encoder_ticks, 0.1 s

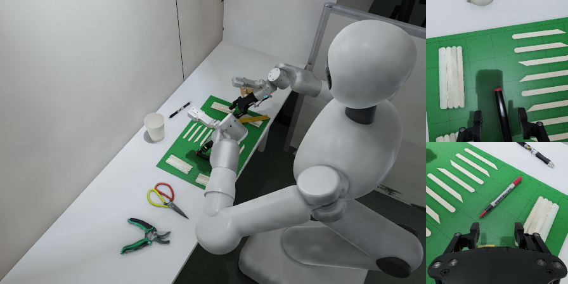R joints 14 38 -19 -112 26 61 20, 477 -159 63, 57 42 -70, 62 -78 4, 46. L joints -66 39 76 -111 -131 21 79, 469 97 99, 53 -7 -85, -4 -100 5, 45. Camera 35 721 1131, 32 -51 -80, -85 -53 0
2205,2477,1827,774,2341,2743,2270,46,1293,2495,2909,782,560,2290,2944,45

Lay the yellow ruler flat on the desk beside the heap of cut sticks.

2284,2502,1760,806,2347,2815,2312,46,1227,2465,3045,786,541,2163,2955,44
